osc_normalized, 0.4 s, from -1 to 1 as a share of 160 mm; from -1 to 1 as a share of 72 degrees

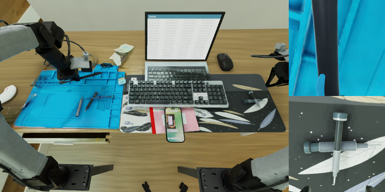R 330 -488 128, 1 -1 -100, 9 -100 1, 37. L 390 313 64, 7 -6 -100, -95 -29 -5, 11. Camera 56 -5 551, 45 2 -89, 2 -100 -1

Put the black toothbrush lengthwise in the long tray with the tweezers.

[0.000, 0.000, 0.000, 0.000, 0.000, 0.000, 0.22, 0.251, 0.260, -0.007, 0.030, 0.017, -0.121, 1.00]
